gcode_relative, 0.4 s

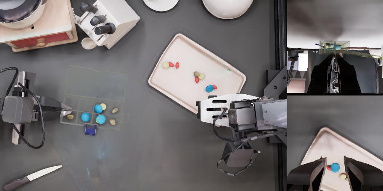R 1 -233 46, 0 2 -100, -1 100 2, 29. L -4 114 37, -9 -90 -44, 100 -10 0, 0. Camera -2 19 702, 4 -12 -99, -1 -99 12

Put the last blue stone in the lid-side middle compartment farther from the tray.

T1 G91 G1 X7.6 Y0.2 Z-2.0 A0.0 B-0.2 C-11.1 S28.9
T2 G91 G1 X-0.5 Y-0.2 Z0.3 A-0.2 B-0.3 C-0.3 S0.0
